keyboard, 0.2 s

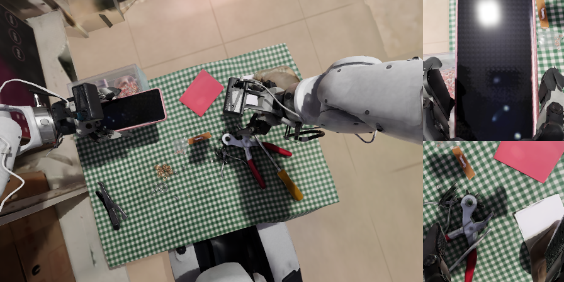R 72 529 93, -57 82 6, 19 5 98, 111. L -222 537 88, 76 60 25, 24 10 -97, 94. Camera 683, -1 100 3, 100 1 0

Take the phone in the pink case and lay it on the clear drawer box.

R> d10 f3 w9 e3 l2 z5 L> a16 f1 w8 q1 x41
